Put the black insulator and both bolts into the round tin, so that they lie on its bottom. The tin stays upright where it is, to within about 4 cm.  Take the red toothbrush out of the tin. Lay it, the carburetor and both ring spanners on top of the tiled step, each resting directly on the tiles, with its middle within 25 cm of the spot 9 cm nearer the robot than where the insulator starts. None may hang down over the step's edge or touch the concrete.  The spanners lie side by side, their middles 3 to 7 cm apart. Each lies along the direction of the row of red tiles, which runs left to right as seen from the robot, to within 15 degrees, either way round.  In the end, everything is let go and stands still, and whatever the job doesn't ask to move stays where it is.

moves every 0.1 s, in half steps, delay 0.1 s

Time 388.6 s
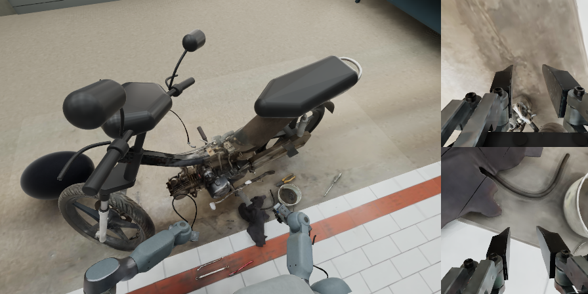C556 R584841352489590541571478567027e580763232 L436832322471594516483511402030e405708257

R439506464503472495500 L444484542500514535500e528504538
R428510468500472498500 L441482545502514535500e528516528
R430510476502472499500e542492490 L448486543502512533500
R431510481502472499500e552492496 L448486543500512533500
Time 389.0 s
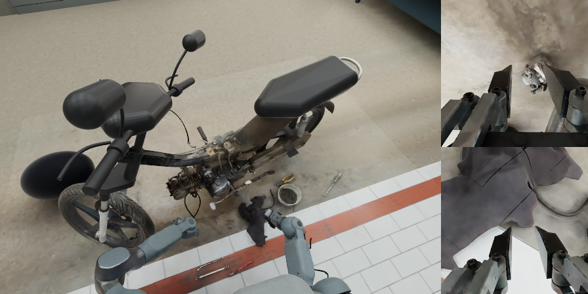C556 R571842346482590541556475579025e587761227 L425828332450584521470506405031e411709265

R433516481501472496500 L443492537500506533505
R427518488503474497500 L435494538502504533505e538528522
R430520493503474497500e527498523 L437518521500492527500
R429520497500474498500e533498533 L437534511499482520500
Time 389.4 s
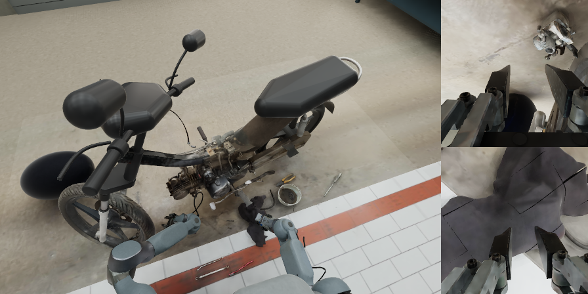C556 R557845343477589538540473588025e593761228 L414828339433571522468500405036e419714270

R432522500500474498500 L437544503501476515500
R428522501502476499500 L437546497501474511500
R430522501502476499500 L438548493502476509500e548560491
R426522500502476499500e515500547 L439548489501478504500e547560485
